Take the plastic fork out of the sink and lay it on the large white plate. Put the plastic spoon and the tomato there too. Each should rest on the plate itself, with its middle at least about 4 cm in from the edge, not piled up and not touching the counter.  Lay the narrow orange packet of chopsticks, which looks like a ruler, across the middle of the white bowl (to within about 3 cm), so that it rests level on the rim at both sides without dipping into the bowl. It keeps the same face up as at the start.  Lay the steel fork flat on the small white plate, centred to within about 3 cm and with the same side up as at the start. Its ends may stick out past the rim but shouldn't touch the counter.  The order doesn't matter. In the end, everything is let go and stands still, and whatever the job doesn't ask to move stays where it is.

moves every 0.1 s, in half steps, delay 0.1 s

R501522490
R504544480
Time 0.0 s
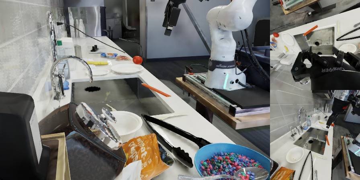C521 R531526456479594526497526404088e644438501

R507576466498498499493
R510600457497496497493
R513624447489488488479
R513638439483480482484
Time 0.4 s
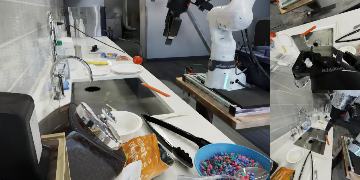C521 R532536452479594526500526403079e640437500

R515648433476474476471
R516652432474468471482
R517652428473466468468
R516650425473466468477
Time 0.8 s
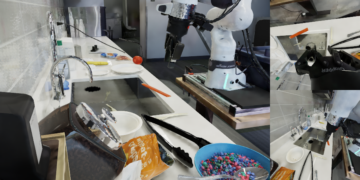C521 R534556443486598514515516402050e625433497

R514636423477472474487
R515624421482478477500
R513600422488486486500
R506580424492490491500
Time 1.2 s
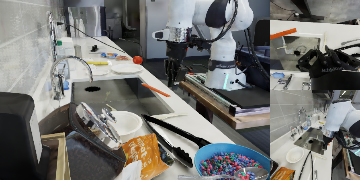C521 R537576434497600502530503405032e603432492

R499550443496496494500
R496526461
R493508477
R490498486
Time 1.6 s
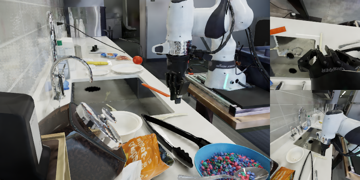C521 R539585427502600500533499406032e590435488

R490496493
R491496495
R495498496
R496498499
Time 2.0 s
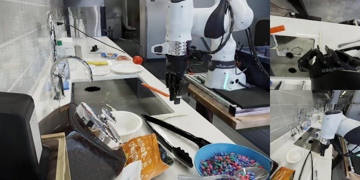C521 R538584426501600500533499405032e589435488

hold
hold
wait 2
R500518500
R500536500
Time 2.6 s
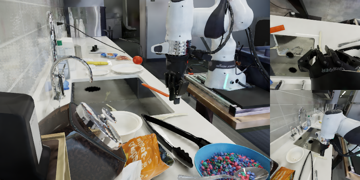C521 R538584426500600500532500405032e588436488

R499554497
R499566497
R497566497
R497562495
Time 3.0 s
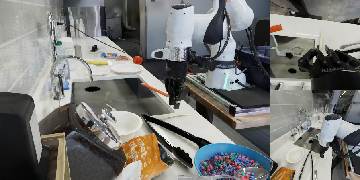C521 R538591426500600500533501406032e582438487

R498544493
R498530493
R497516495
R497508497
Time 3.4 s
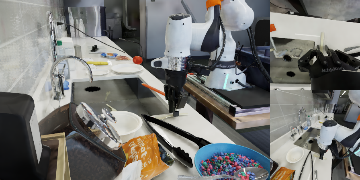C521 R538597426501600500532500405032e575441484

R496506499
R496504499
R496504499
R498504499
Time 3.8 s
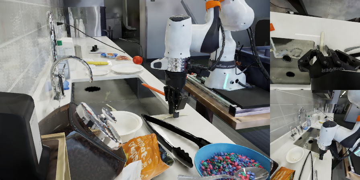C521 R538598425501600500532500405032e574442484

R497504501499500502468
R497504501499500502468
R497502501499500502472
R498502499499500502482
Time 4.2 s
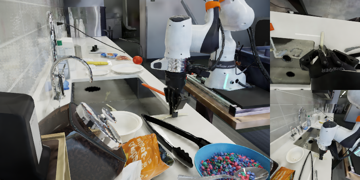C521 R538598425501600500532500405015e574442484

R500502500500500500488
R499500502500500500488
R501500503500502500488
hold
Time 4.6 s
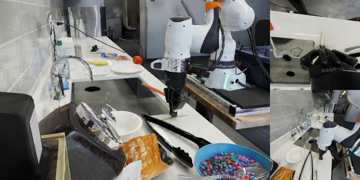C521 R538598425500600500532500405012e574442483

hold
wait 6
R501480504
R500462506
R498428512
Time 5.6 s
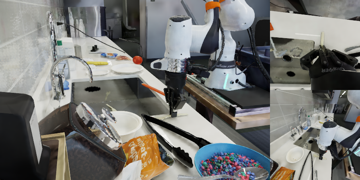C521 R537598425500600500531500405012e575442484

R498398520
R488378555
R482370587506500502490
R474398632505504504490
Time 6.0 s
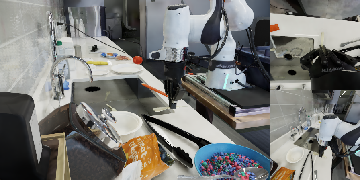C521 R536588426502600497530497404012e584437487

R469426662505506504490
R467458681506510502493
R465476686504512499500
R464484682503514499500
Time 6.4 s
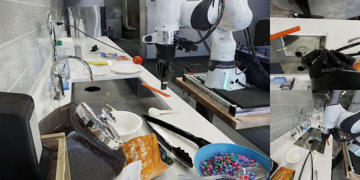C521 R529578447499600499524499403000e600432493

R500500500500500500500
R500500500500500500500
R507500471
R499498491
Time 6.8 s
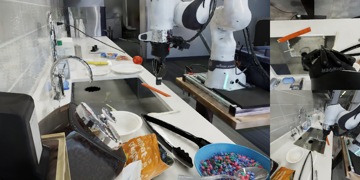C521 R527578458499600500521500402000e602432495

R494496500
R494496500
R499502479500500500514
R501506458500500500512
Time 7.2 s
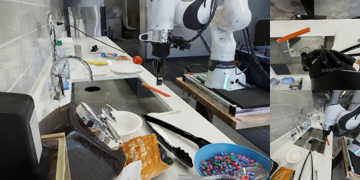C521 R527578458499600500521500402002e602432495

R507512427498500499526
R508518404498498499517
R510522390499498497533
R510524385499498497523
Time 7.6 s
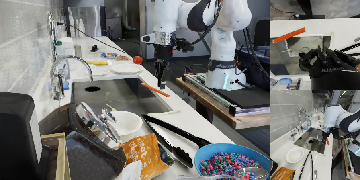C521 R529580450499600500520500402029e599432493

R507524395499500497516
R505522405499500497506
R500516435
R497510457
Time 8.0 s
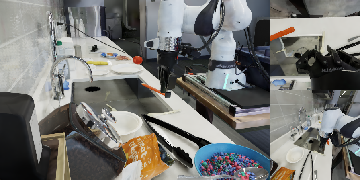C521 R531583436499600500520500402050e592434491

R495504475
R495500484
R496498486
R495496488
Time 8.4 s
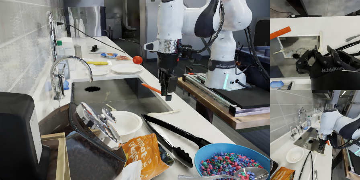C521 R531584434500600500520500402050e588435490

R497498489
R498498493
hold
hold
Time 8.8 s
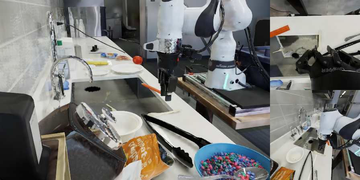C521 R531584432499600499521499402050e588435490

hold
R501500504
R501500504
R501500504
R501500504
R501500504
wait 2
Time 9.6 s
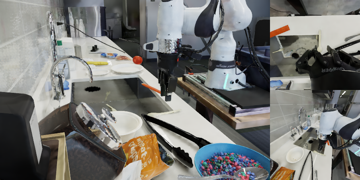C521 R531584432500600499521500402050e588435490

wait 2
R514512502500496500500
R530524505500494500500
R536548505500492500500
R536566505498490499500
